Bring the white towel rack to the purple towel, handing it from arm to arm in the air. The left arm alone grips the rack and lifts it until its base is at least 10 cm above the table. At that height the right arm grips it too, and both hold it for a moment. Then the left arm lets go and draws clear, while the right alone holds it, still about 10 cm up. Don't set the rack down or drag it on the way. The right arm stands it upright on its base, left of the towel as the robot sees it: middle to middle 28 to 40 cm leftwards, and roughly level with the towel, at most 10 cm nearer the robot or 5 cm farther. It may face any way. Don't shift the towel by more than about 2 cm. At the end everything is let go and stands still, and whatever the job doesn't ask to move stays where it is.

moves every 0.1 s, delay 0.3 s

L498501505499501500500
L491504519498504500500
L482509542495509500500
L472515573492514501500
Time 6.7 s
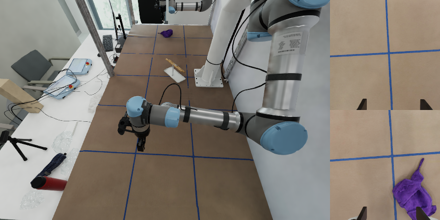C555 R497682714502600492512507599088 L470670318495600498512502599088

L464522607490520502500
L463529642489525504500
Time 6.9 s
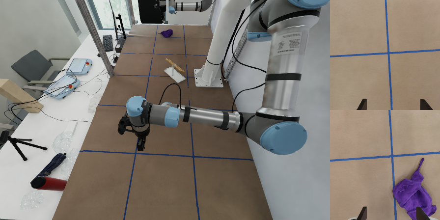C555 R497682714502600492512507599088 L469670320496600497513503599088

L471524620491521503500
L478529646493525505500
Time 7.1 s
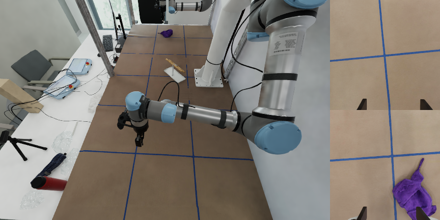C555 R497682714502600492512507599088 L466672329495600494519507598088

L487521611495518504500
L496527644497522506500
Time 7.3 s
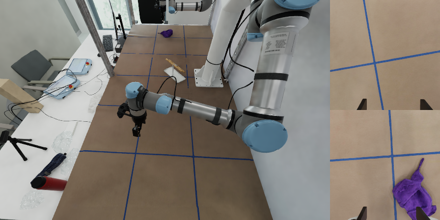C555 R497682714502600492512507599088 L461676346493599489529512595088

L500520613498517505500
L512525652500522507500
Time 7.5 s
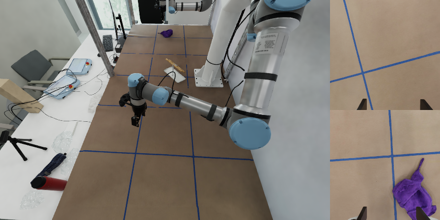C555 R497682714502600492512507599088 L459679361490599487538515591088

L513519619501517505500
L529522659504521507500
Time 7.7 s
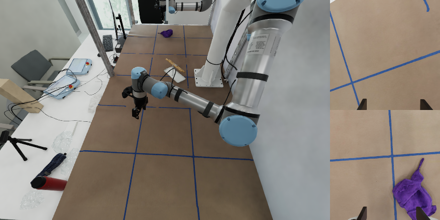C555 R497682714502600492512507599088 L458682376487598487544517588088

L526516624504516505500
L547516660507520507500
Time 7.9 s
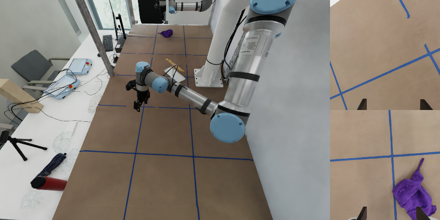C555 R497682714502600492512507599088 L460685392484598488551519584088

L540511624506515505500
L563508656510518506500
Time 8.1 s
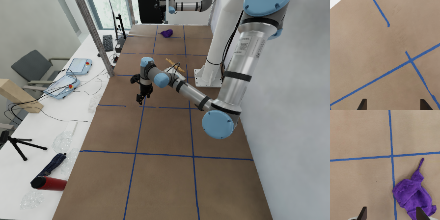C555 R497682714502600492512507599088 L463687409481598490557519580088

L552504620508514505500
L575500646513516505500
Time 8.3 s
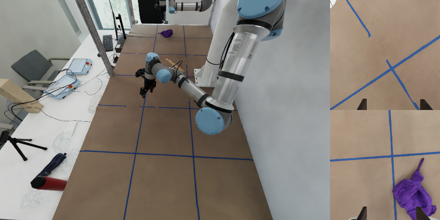C555 R497682714502600492512507599088 L468689426478597494562519576088

L560498611510512504500
L581492631514513504500
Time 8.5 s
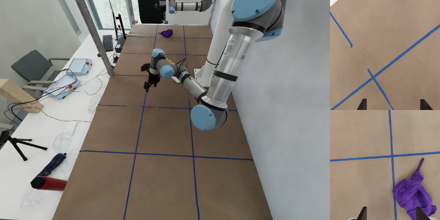C555 R497682714502600492512507599088 L474690442476597499567517572088

L564492599511510502500
L582485613515510502500
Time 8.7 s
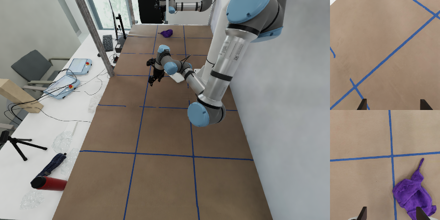C555 R497682714502600492512507599088 L482691458474596505571516569088

L563487584512508501500
L577481593514508501500
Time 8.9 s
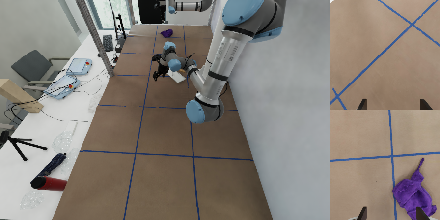C555 R497682714502600492512507599088 L491690472473596511574513566088

L581476592515507500500
L581474587515507499500
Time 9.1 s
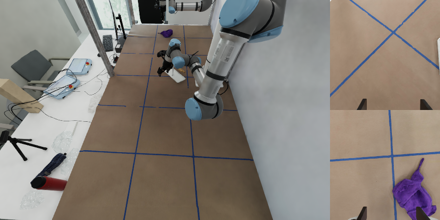C555 R497682714502600492512507599088 L500689484473595517576510564088

L567476570513505499500
L547482547509503499500
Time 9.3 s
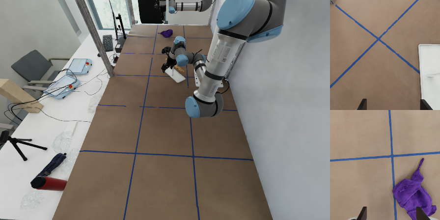C555 R497682714502600492512507599088 L508687494473594523578507562088

L528488528506502499500
L515493515503501500500
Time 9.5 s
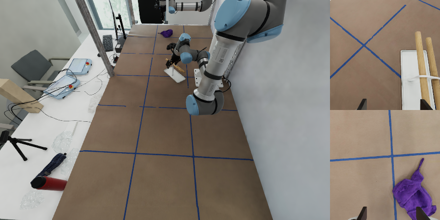C555 R497682714502600492512507599088 L518684504475592530580503560088

L507496508
L503498504
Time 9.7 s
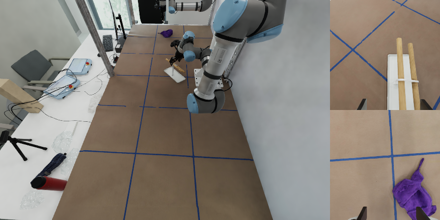C555 R497682714502600492512507599088 L524682509475591533581501559088

L502498502
L501498501
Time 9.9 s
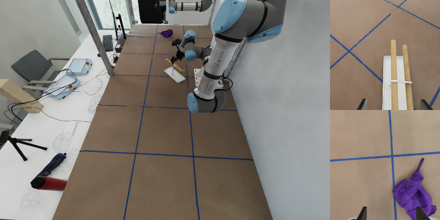C555 R497682714502600492512507599088 L525681511476591534581500559088

L501498501
hold
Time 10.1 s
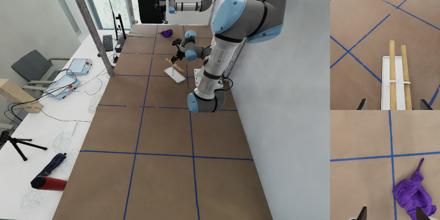C555 R497682714502600492512507599088 L525681511475591534581500558088

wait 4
L500505500
L501510499
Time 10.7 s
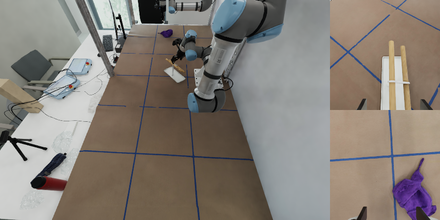C555 R497682714502600492512507599088 L525681511475591534581500558088

L502515499500500500490
L502519498500500500490
L502521497500500500478
L502522497500500500478
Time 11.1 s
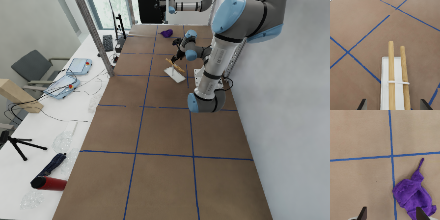C555 R497682714502600492512507599088 L526682511475590535581500558088

L502522497500500500473
L502522498500500500476
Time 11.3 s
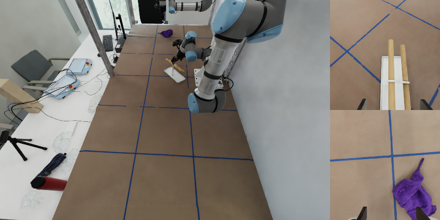C555 R497682714502600492512507599088 L526684511475590535581500558081

L501522498500500500473
L501522498499499500476
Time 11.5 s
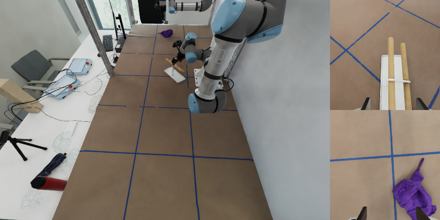C555 R497682714502600492512507599088 L526686511475590535581500558069

L500523498499499500484
L500523499499500500487
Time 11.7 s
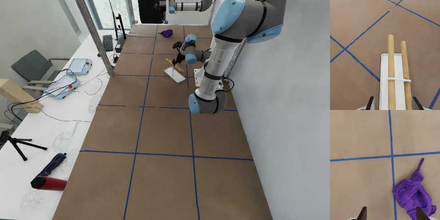C555 R497682714502600492512507599088 L527688511475590535581500558057

L500521499
L500519499
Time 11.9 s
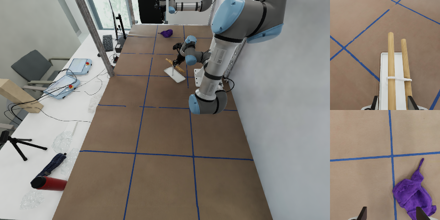C555 R497682714502600492512507599088 L527691511475590535581500559045

L500515499
L500513499
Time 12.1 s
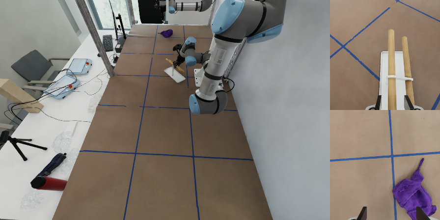C555 R497682714502600492512507599088 L527693511475591534581500559041

L500509499500500500460
L500506498500500500460
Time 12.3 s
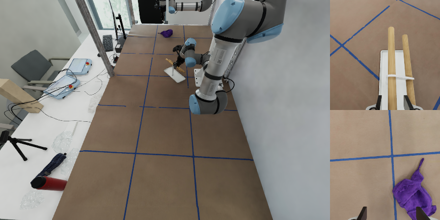C555 R497682714502600492512507599088 L527695511475591534581500559041

L500504498500500500460
L500502498
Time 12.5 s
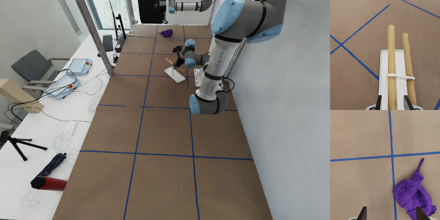C555 R497682714502600492512507599088 L527696511475591535581500558041

L499501499500500500471
L499500499500500500483
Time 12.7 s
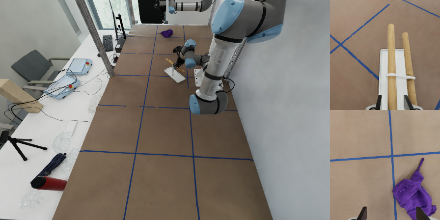C555 R497682714502600492512507599088 L527697511475590535581500558029

L499498499500500500483
L499497499500500500483
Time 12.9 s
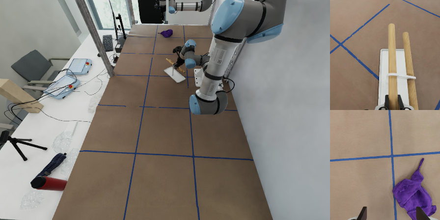C555 R497682714502600492512507599088 L527697511475590535581500558017

L500491499
L499485499
L494472499500505500490
L489460500500510500490
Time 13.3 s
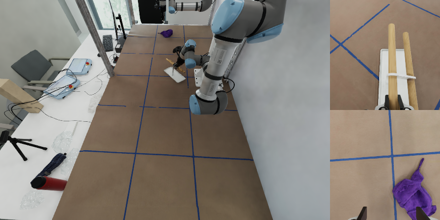C555 R497682714502600492512507599088 L527696511475590535581500558017

L479452501500517500490
L471448501500523500490
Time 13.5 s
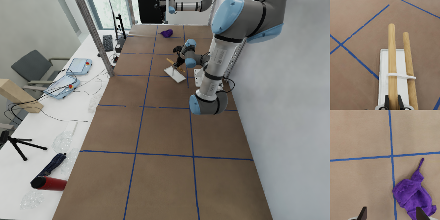C555 R497682714502600492512507599088 L527694511475591535581500558017

L464447502500528500490
L460447502500531500490
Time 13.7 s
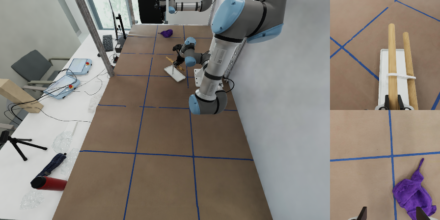C555 R497682714502600492512507599088 L526689511477591536584500554017

L460450502500532500490
L460453501500533500490
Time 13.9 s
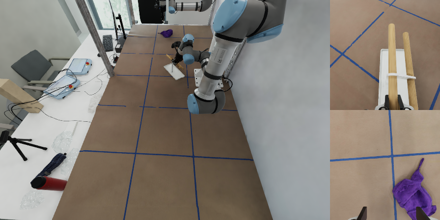C555 R497682714502600492512507599088 L522683511481591538589500546017

L463459501500532500490
L466463501500531500490
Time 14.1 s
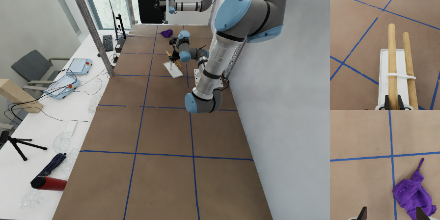C555 R497682714502600492512507599088 L517677511486591540594500533017

L472470500500527500490
L478475500500523500490
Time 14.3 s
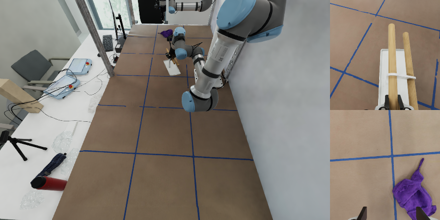C555 R497682714502600492512507599088 L513671512492591541598499520017

L485483500500516500490
L490489500500510500490
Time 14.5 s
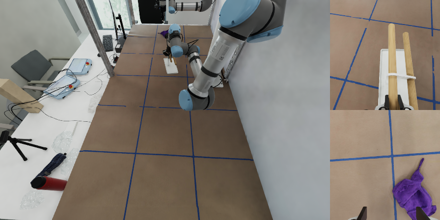C555 R497682714502600492512507599088 L509667512497591542600499508017

L494494499500506500490
L496497499
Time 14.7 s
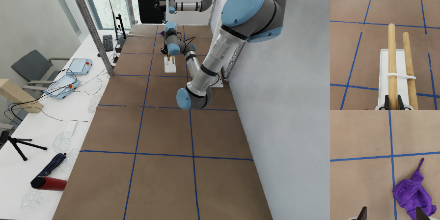C555 R497682714502600492512507599088 L507664512501591542600499498017

L497499499
hold
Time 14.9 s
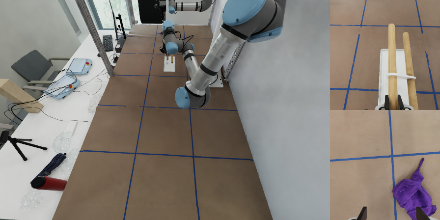C555 R497682714502600492512507599088 L506663512503591542600499494017

hold
hold
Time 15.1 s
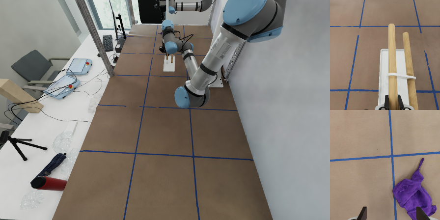C555 R497682714502600492512507599088 L505663512504591542600499493017

hold
hold
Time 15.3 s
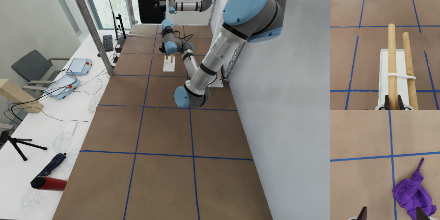C555 R497682714502600492512507599088 L505663512504591542600499492017

hold
hold
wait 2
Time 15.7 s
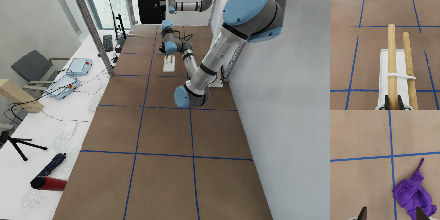C555 R497682714502600492512507599088 L505663512504591542600499493017

hold
hold
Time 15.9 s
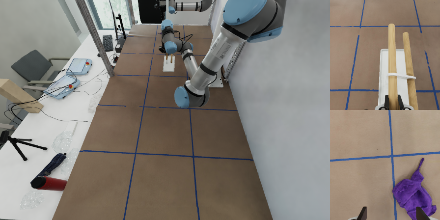C555 R497682714502600492512507599088 L505663512503591542600500493017

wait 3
R492498488500496501500
R473492454501485502500
R449484400501469505500
R451485406501471505500
R440479350500457508500
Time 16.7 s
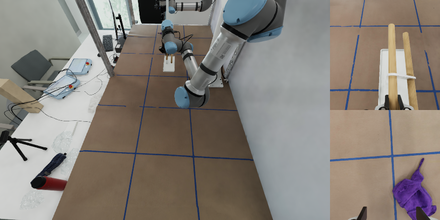C555 R496682713502600492510507599088 L505663512503591542600499493017

R455483379499466507500
R455476320497451510500
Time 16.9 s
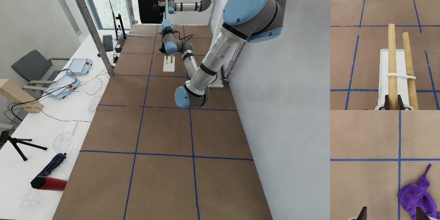C555 R490680701501600493497507600088 L505663512504591542600499493017

R469481355497461508500
R479485388498470506500
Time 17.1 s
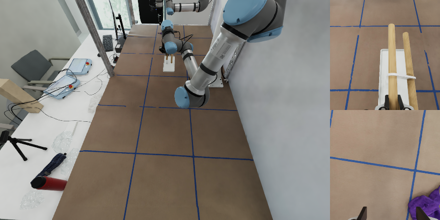C555 R483678685499600493482506598088 L505663512504591542600499493017

R489477337495458508500
R495482370496467507500
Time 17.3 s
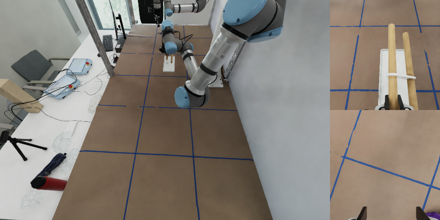C555 R477676667497600492464506593088 L505663512504591542600499493017

R498485394496474505500
R515474340492461509500
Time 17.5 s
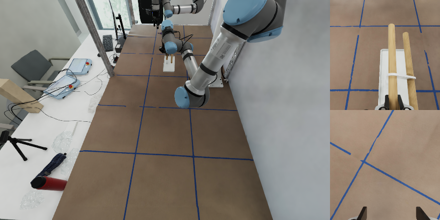C555 R475674652495599490452506587088 L505663512504591542600499493017

R515478372493469507500
R514481396494474506500
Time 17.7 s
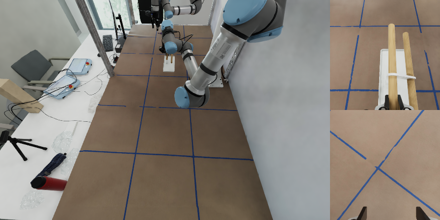C555 R474671634494599488439506579088 L505663512504591542600499493017

R536469350490463509500
R532474381492470507500
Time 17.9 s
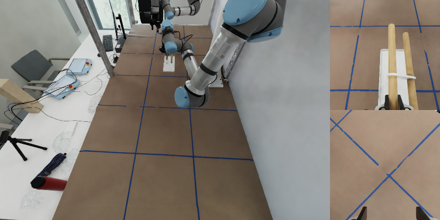C555 R475669619493598484429506570088 L505663512504591542600499493017

R528478404494476506500
R550465370490467508500
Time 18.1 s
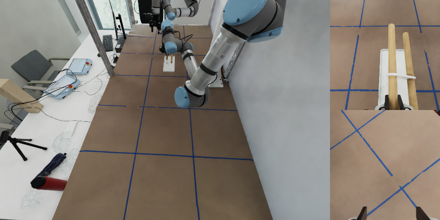C555 R477667605493598481421506561088 L505663512504591542600499493017

R542472399492475506500
R565458368487466508500
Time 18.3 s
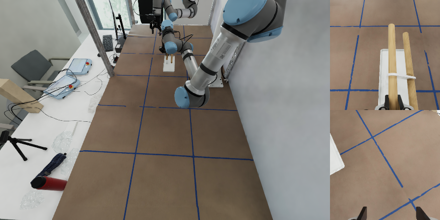C555 R481663589493597476413505549088 L505663512504591542600499493017

R553466399489474506500
R563460394487472507500
